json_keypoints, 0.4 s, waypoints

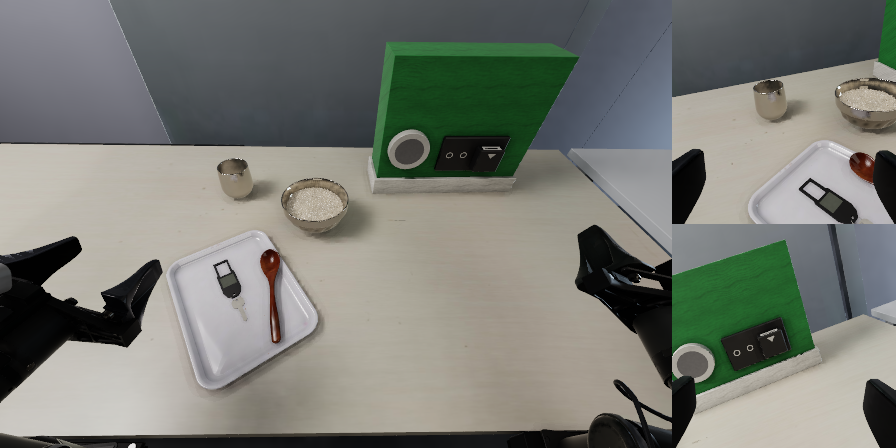R 175 -333 216, 98 -22 0, -21 -92 -32, 97. L 180 254 191, 96 -19 -19, -21 -97 -11, 97. Camera -18 -1 459, 70 -2 -71, 0 -100 2
{"right": {"points": [58.3, -306.6, 216.6, 187.6, -278.6, 235.3, 163.2, -387.0, 197.3]}, "left": {"points": [64.4, 276.5, 213.4, 167.5, 196.8, 184.2, 192.5, 310.8, 197.2]}}

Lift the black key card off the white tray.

{"left": {"points": [92.5, 264.4, 242.4, 186.5, 185.8, 194.7, 207.4, 291.0, 184.2]}}
